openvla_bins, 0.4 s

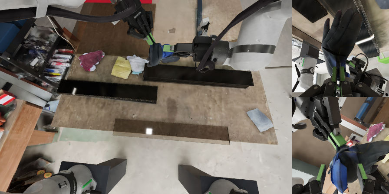R 79 -190 510, -98 -11 14, 15 -15 98, 62. L 19 -228 509, 54 63 56, 60 -76 26, 9. Camera 675, -4 -36 -93

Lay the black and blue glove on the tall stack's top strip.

119 127 128 128 128 128 163 128 128 128 128 128 128 1
